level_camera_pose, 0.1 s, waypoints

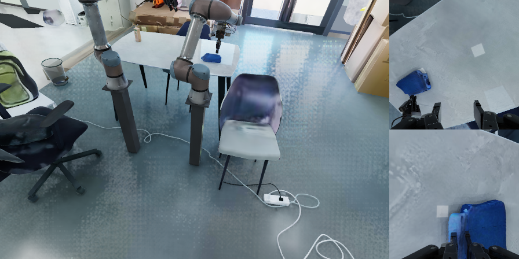R 233 846 1836, -11 92 -37, -25 -39 -89, 12. L -140 504 1794, 33 91 24, -74 8 67, 49. Camera 1634, 3 71 71, 100 -4 0
R558711709489592463475461411012 L465626698533591524426508567049

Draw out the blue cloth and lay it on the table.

R559698713489592463474461412048 L465626698533591524427509568049
